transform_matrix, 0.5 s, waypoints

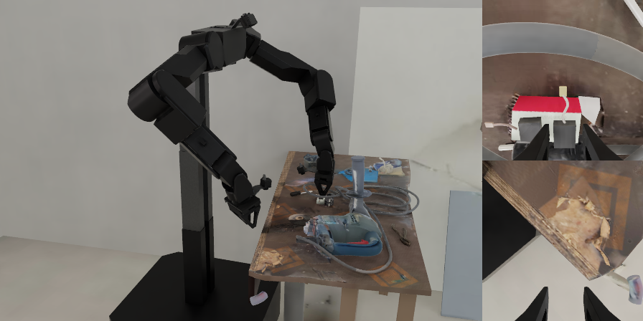R 340 -405 131, 22 27 -94, 77 -64 0, 27. L 487 100 31, -2 0 -100, -3 100 0, 25. Base. Camera 693 -1631 792, -28 90 -34, 95 30 0
right matrix: 0.598 0.771 0.218 0.340 0.724 -0.637 0.267 -0.405 0.344 -0.002 -0.939 0.131; gripper: 0.027
left matrix: -0.999 -0.034 -0.021 0.487 -0.035 0.999 0.004 0.100 0.021 0.005 -1.000 0.031; gripper: 0.025
base: 0.000 0.000 0.000

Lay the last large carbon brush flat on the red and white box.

right matrix: 0.598 0.771 0.218 0.340 0.724 -0.637 0.266 -0.406 0.344 -0.001 -0.939 0.131; gripper: 0.029
left matrix: -0.999 -0.033 -0.033 0.480 -0.033 0.999 0.007 0.097 0.033 0.008 -0.999 0.050; gripper: 0.024
base: 0.000 0.000 0.001
